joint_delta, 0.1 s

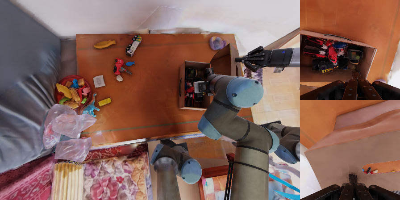R joints 109 -86 108 -151 -65 -28, 502 54 327, 38 59 -71, -84 54 0, 0. L joints 55 -111 123 -128 -91 58, 434 240 297, 35 -26 -90, 93 2 36, 0. Camera 323 596 849, 11 -12 -99, -19 -98 10

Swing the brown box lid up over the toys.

R512513487495490513500 L506519498482497505501
